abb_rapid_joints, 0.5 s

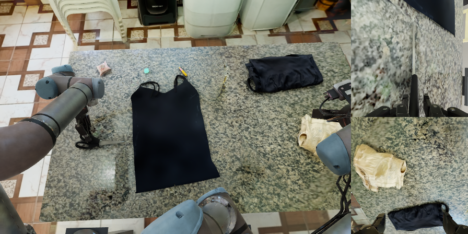R joints 28 -111 114 -116 -74 -47, 387 -561 356, 42 -20 -88, 22 97 -12, 86. L joints 85 -58 95 -84 -104 -99, 443 314 42, -68 -19 -71, -71 -11 70, 26. Camera 99 -66 1000, 41 -1 -91, -2 -100 0
T_ROB_R: MoveAbsJ [28.4,-111.1,114.0,-115.8,-74.2,-46.6], vmax, fine, tool0;
T_ROB_R: g_MoveTo 86.3;
T_ROB_L: MoveAbsJ [85.5,-57.7,94.7,-84.2,-104.5,-98.9], vmax, fine, tool0;
T_ROB_L: g_MoveTo 26.3;

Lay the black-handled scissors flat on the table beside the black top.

T_ROB_R: g_MoveTo 86.5;
T_ROB_L: MoveAbsJ [91.3,-49.1,81.5,-75.9,-100.7,-94.3], vmax, fine, tool0;
T_ROB_L: g_MoveTo 31.4;
